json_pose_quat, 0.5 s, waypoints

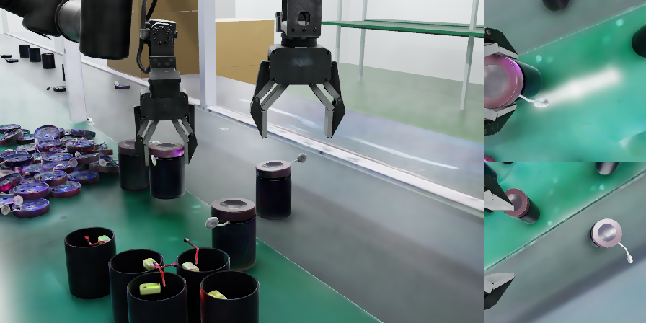R 488 -245 175, 0 1 -100, 89 -45 0, 82. L 387 5 87, 0 0 -100, -95 31 0, 61. Camera 83 -858 364, 44 85 -30, 89 -46 0
{"right": {"position": [0.488, -0.245, 0.175], "rotation": [0.002, -0.852, -0.523, -0.002], "gripper": 0.082}, "left": {"position": [0.387, 0.005, 0.087], "rotation": [0.000, 0.587, -0.809, 0.002], "gripper": 0.061}}

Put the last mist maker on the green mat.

{"right": {"rotation": [0.003, -0.852, -0.523, -0.001]}, "left": {"position": [0.378, -0.001, 0.071], "rotation": [0.002, 0.576, -0.818, 0.000], "gripper": 0.051}}
